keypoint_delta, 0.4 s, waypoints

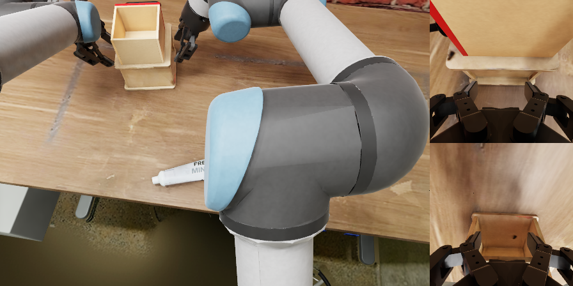R -101 659 586, -46 89 -1, 5 1 -100, 68. L -287 661 576, 54 84 3, 5 1 -100, 68. Camera 745, 0 91 42, 100 1 0

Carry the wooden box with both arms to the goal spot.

R490508498500500504500499495 L517507500500499494500499503
